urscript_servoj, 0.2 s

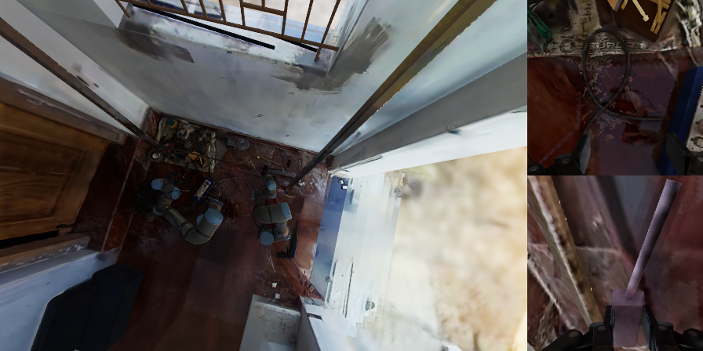R joints -64 -122 -126 22 95 124, 612 -98 36, 57 37 -73, -82 21 -53, 31. L joints -18 -74 -123 -70 82 71, 280 579 201, 17 0 -99, 0 -100 0, 78. Camera 350 -162 1670, 11 3 -99, 25 -97 0
servoj([-1.1089, -2.1292, -2.1958, 0.3812, 1.6583, 2.1650]) # right
rq_move(166) # right
servoj([-0.3153, -1.2874, -2.1428, -1.2221, 1.4324, 1.2441]) # left
rq_move(29) # left

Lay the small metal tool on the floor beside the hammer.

servoj([-1.1069, -2.1357, -2.1943, 0.3869, 1.6532, 2.1701]) # right
rq_move(103) # right
